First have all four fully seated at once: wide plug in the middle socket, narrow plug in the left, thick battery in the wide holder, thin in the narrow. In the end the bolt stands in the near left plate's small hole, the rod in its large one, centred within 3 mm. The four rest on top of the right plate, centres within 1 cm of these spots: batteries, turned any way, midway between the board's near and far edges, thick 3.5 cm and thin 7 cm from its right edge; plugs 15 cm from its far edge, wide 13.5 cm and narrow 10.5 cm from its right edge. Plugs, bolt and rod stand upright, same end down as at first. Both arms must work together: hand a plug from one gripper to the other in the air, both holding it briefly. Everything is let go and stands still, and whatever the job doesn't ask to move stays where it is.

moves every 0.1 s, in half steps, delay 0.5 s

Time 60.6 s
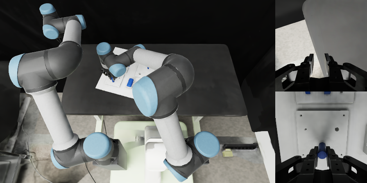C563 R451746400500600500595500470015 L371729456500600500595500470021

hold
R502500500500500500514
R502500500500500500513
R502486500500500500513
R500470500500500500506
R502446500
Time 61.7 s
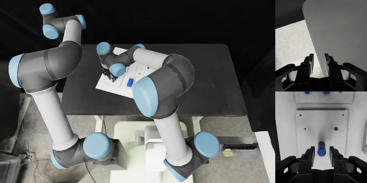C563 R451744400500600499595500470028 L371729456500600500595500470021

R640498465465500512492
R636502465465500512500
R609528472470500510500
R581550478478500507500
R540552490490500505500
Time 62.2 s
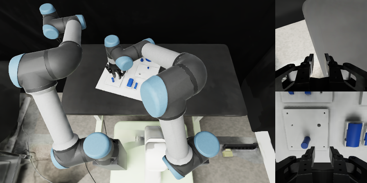C563 R467737396495599484595500470020 L371729456500600500595500470021

R518540495
R502520500
R502510498
hold
hold
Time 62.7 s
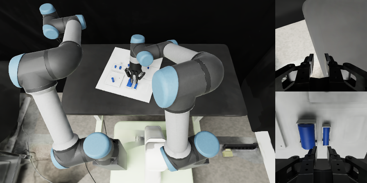C563 R488743390489593465595500470020 L371729456500600500595500470021

hold
R502508500
R502518500
R502524500
R500524500
R500516500
R500510500
hold
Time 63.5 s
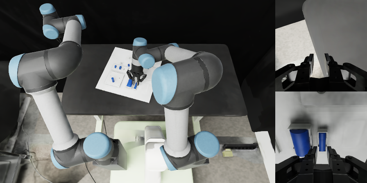C563 R490749390488593464595500470020 L371729456500600500595500470021

hold
hold
hold
R502502500500500500480
R502500500500500500480
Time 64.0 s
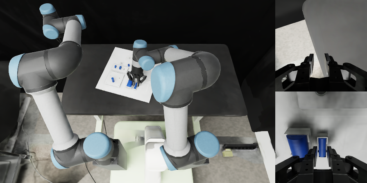C563 R490752390488593464595500470020 L371729456500600500595500470021

R502500500500500500481
R500498500500500498487
R500498500500500500487
R500498500500500500487
hold
hold
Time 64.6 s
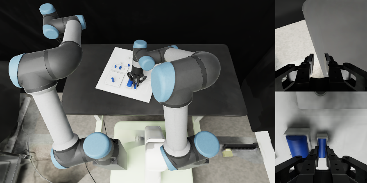C563 R490752390488593464595500470013 L371729456500600500595500470021

hold
R500486502
R500472502
R502444504
R504426506
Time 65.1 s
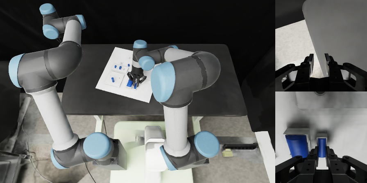C563 R490752390488593464595500470013 L371729456500600500595500470021

R526434529
R545456552
R572484582
R585496598
R579520586
R559536565
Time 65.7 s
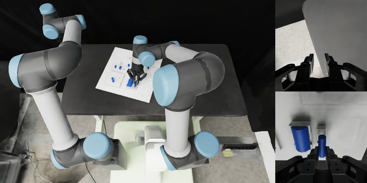C563 R491741391489593464595500470013 L371729456500600500595500470021

R530538532
R513530517
R500514504
R500508500
hold
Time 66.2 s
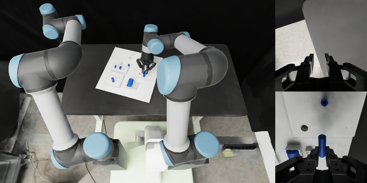C563 R507742409488593464595500470013 L371729456500600500595500470021

hold
hold
hold
R500506502
R500510502
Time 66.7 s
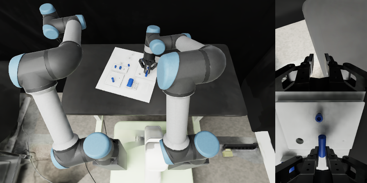C563 R509745411488593464595500470013 L371729456500600500595500470021

R500516502
R500516500
R500514500
R502510498
R502506498
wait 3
R500502500500500500514
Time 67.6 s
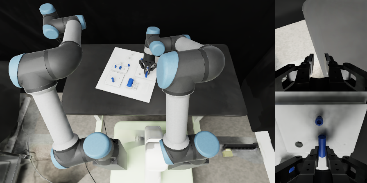C563 R509748411488593464595500470012 L371729456500600500595500470021

R500500500500500500507
R500480500500500500507
R500458500
R505442526520500495500
R511440554537500488500
R516476575555500483508
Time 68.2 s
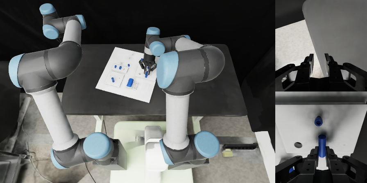C563 R509748411488593464595500470020 L371729456500600500595500470021

R516512581559500481508
R511532554541500488508
R503524526520500493500
R498514502
R498506500
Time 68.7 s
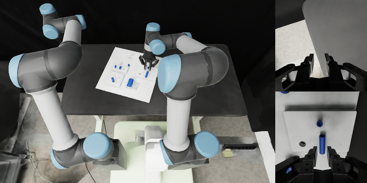C563 R511740418494598482595500470020 L371729456500600500595500470021

hold
hold
R498504500
R496508500
R498520500
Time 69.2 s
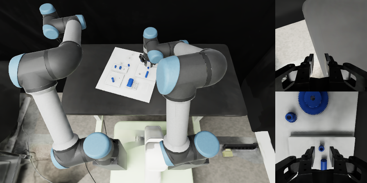C563 R512745425500600500595500470028 L371729456500600500595500470021

R498528498
R500528498
R500520500
R500510500
R500504500
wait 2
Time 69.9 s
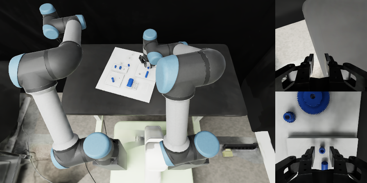C563 R512749425500600500595500470028 L371729456500600500595500470021

R500500500500500500472
R500498500500500500472
R500498500500500500473
R500496500500500500488
R500482500500500500489
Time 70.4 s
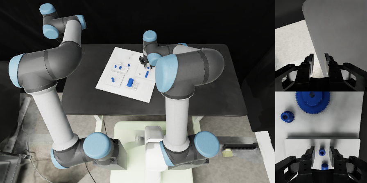C563 R512750425500600500595500470028 L371729456500600500595500470021

R500466500500500500489
R482436495
R465416490
R421428474
R388452464
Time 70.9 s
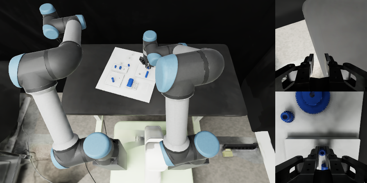C563 R512750425500600500595500470011 L371729456500600500595500470021

R357478451
R351488450
R349500446
R349504448
R382532458
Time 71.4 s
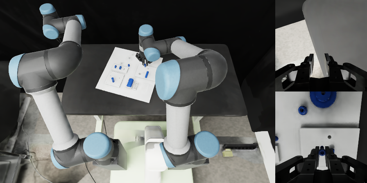C563 R500737421500600500595500470011 L371729456500600500595500470021

R408556469
R455562484
R478548493
R498524500
R498510500
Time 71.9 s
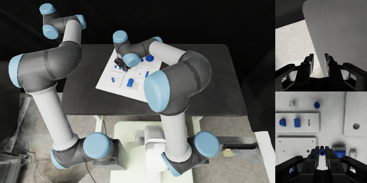C563 R467738409500600500595500470011 L371729456500600500595500470021

hold
hold
hold
R500502498
R500504498
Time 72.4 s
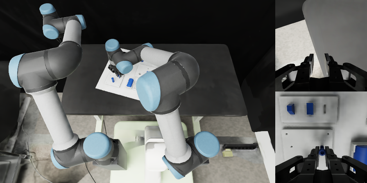C563 R461747407500600500595500470011 L371729456500600500595500470021

R500504498
R500504500
R500504500
R500506500
R500506498
R500504498
R500504498
R500504500
